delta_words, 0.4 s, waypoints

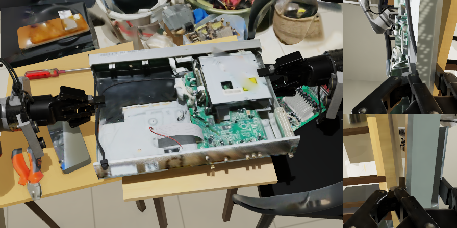R 185 848 601, -99 3 -16, -5 -99 12, 51. L -211 854 546, 99 4 12, -3 99 -12, 28. Camera 884, -4 86 52, 100 4 0

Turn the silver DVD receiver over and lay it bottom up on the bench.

R up 75 away 10 tipnear 22 cw 2 tipright 2 close 41 L up 74 away 6 tipnear 22 ccw 2 tipright 5 close 28
